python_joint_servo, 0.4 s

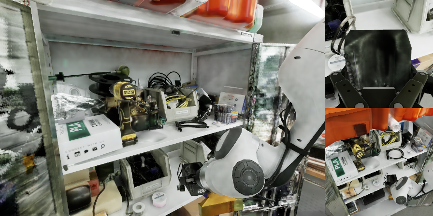R joints -30 28 41 -133 -133 134 139, 609 77 161, 77 -24 -59, -28 -96 2, 86. Camera 172 452 572, 87 -45 -21, -46 -89 0
arm.servo_j([-0.518, 0.496, 0.721, -2.323, -2.325, 2.340, 2.424])
arm.gripper.move(0.086)

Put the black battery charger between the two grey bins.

arm.servo_j([-0.515, 0.659, 0.648, -2.178, -2.427, 2.345, 2.420])
arm.gripper.move(0.046)
